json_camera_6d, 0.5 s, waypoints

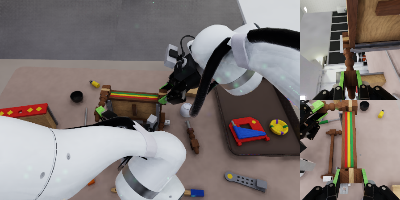R 46 -17 765, -64 43 64, 10 -77 62, 45. L -154 42 727, -64 -59 49, 0 64 77, 25. Camera 743, 0 -63 -78
{"right": {"position": [0.046, -0.017, 0.765], "rotation": [-0.763, -0.464, -0.450, 0.103, -0.775, 0.624], "gripper": 0.045}, "left": {"position": [-0.154, 0.042, 0.727], "rotation": [0.770, -0.491, 0.408, 0.000, 0.639, 0.769], "gripper": 0.025}}

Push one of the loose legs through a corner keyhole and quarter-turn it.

{"right": {"position": [0.046, -0.017, 0.766], "rotation": [-0.763, -0.464, -0.450, 0.103, -0.775, 0.624], "gripper": 0.005}, "left": {"position": [-0.155, 0.041, 0.727], "rotation": [0.727, -0.648, 0.225, 0.343, 0.628, 0.699], "gripper": 0.000}}
